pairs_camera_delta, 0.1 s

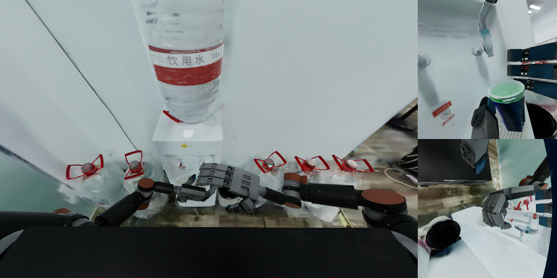R 55 258 639, -34 56 75, 60 75 -28, 142, tips -102 -35 149, -162 -198 129, -135 -219 125, -110 -244 117. L -44 212 796, 16 -72 67, 97 -1 -24, 44, tips -100 59 139, -112 135 142, -70 127 131, -41 138 124. Base. Head 0 48. Camera 1291, 0 -67 -74

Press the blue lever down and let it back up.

R: position x=+0 y=-16 z=-16 rotation rx=-0.1 ry=+0.0 rz=+0.0 grip=-1 thumb thumb_x=+0 thumb_y=+0 thumb_z=+0 index index_x=+0 index_y=+0 index_z=+0 middle middle_x=+0 middle_y=+0 middle_z=+0 ring ring_x=+1 ring_y=+1 ring_z=+1 | L: position x=+0 y=+0 z=+0 grip=-2 thumb thumb_x=+0 thumb_y=+0 thumb_z=+0 index index_x=+0 index_y=+0 index_z=+0 middle middle_x=+0 middle_y=+0 middle_z=+0 ring ring_x=+0 ring_y=+0 ring_z=+0
